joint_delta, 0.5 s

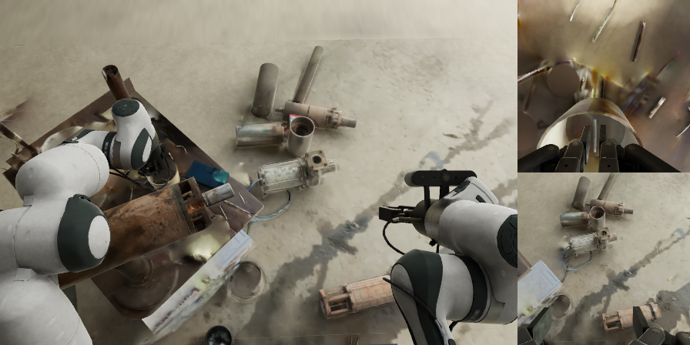R joints -2 -64 -10 -163 -6 127 -6, 348 -364 390, 47 1 -88, -2 -100 -2, 89. L joints 9 33 -10 -108 9 141 -72, 635 298 67, 1 1 -100, 90 -44 0, 14. Camera 71 -13 1158, 44 -3 -90, -3 -100 1

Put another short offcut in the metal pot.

L506489472576522424660501
